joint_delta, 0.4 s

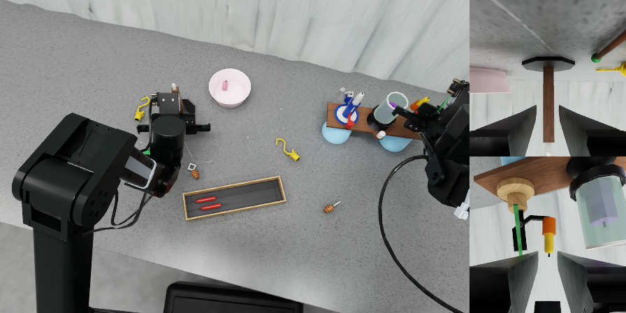R joints -13 108 57 24 0 10, 502 -372 185, 84 -21 -49, 31 94 14, 20. L joints -14 132 52 56 -19 -9, 504 189 69, 90 12 -42, -13 99 0, 29. Camera 133 12 743, 36 2 -93, 11 -99 2

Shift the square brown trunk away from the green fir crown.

R500500500500499500499 L501508500503502499501
